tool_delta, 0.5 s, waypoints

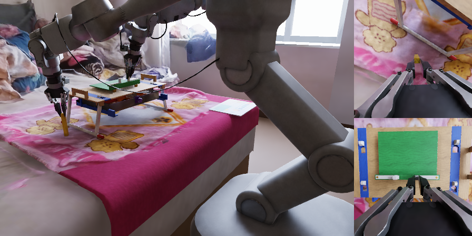R -231 260 1329, -28 94 22, 62 0 79, 12. L -472 369 1098, 1 99 17, 100 0 -7, 13. Camera 466, 0 33 94, 100 0 0

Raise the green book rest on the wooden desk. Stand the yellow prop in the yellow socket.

R498500500500507500488 L503503489500500501487
